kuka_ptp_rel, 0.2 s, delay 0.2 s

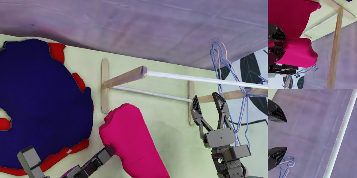R joints 42 -33 1 -138 -5 11 -13, 400 -228 332, 97 16 -17, 21 -92 34, 55. L joints 46 16 14 -136 115 51 22, 239 69 295, 54 -76 -36, 29 -24 93, 10. Camera 273 226 923, 21 -33 -92, 0 -94 34

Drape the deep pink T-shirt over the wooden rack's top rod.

L: PTP_REL {A1 0.00, A2 -0.01, A3 -0.07, A4 -0.04, A5 -0.06, A6 -0.04, A7 0.01}
L: GRIP(0.0)
